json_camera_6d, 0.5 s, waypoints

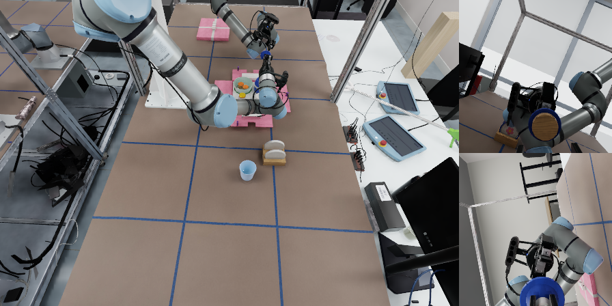R 188 -492 1211, 6 -82 56, -18 55 82, 18. L 193 -578 1273, -5 82 -57, -90 -28 -32, 54. Camera 1004, 0 -56 -83
{"right": {"position": [0.188, -0.492, 1.211], "rotation": [0.982, 0.150, 0.111, -0.176, 0.545, 0.820], "gripper": 0.018}, "left": {"position": [0.193, -0.578, 1.273], "rotation": [0.425, -0.497, -0.757, -0.904, -0.279, -0.324], "gripper": 0.054}}

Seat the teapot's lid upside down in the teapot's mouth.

{"right": {"position": [0.188, -0.490, 1.212], "rotation": [0.982, 0.149, 0.112, -0.176, 0.546, 0.819], "gripper": 0.000}, "left": {"position": [0.190, -0.524, 1.233], "rotation": [0.424, -0.487, -0.764, -0.903, -0.283, -0.322], "gripper": 0.054}}
